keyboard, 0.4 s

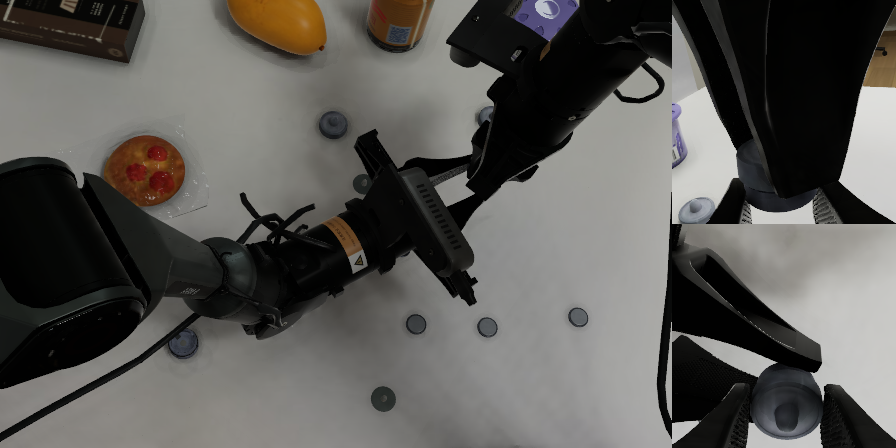R 198 587 312, -15 99 -2, 59 11 80, 29. L 192 616 310, 84 6 53, 53 6 -85, 25. Camera 708, 10 92 39, 99 -10 0

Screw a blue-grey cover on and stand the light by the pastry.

R> d1 k6 e33 l1 x12 L> f1 x20
